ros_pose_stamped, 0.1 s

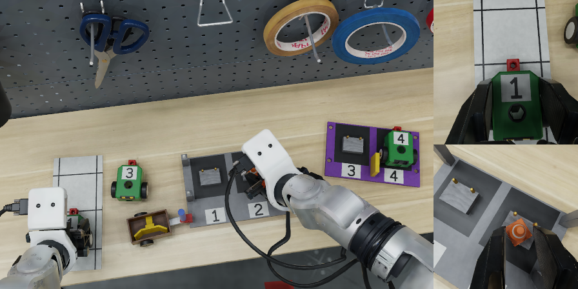R 331 -30 33, 53 35 -78, 54 -84 -1, 24. L 274 271 32, 57 -2 -82, -4 -100 -1, 40. Camera 107 55 787, 35 -3 -94, -10 -100 0
right_pose: {position: {x: 0.3307, y: -0.0297, z: 0.0325}, orientation: {x: -0.905, y: -0.262, z: -0.319, w: 0.098}}
right_gripper: {position: 0.0237}
left_pose: {position: {x: 0.2740, y: 0.2708, z: 0.0319}, orientation: {x: 0.954, y: -0.020, z: 0.299, w: 0.003}}
left_gripper: {position: 0.0400}

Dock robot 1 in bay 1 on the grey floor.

right_pose: {position: {x: 0.3269, y: -0.0319, z: 0.0517}, orientation: {x: -0.906, y: -0.260, z: -0.318, w: 0.098}}
right_gripper: {position: 0.0244}
left_pose: {position: {x: 0.2716, y: 0.2703, z: 0.0472}, orientation: {x: 0.956, y: -0.019, z: 0.294, w: 0.003}}
left_gripper: {position: 0.0286}
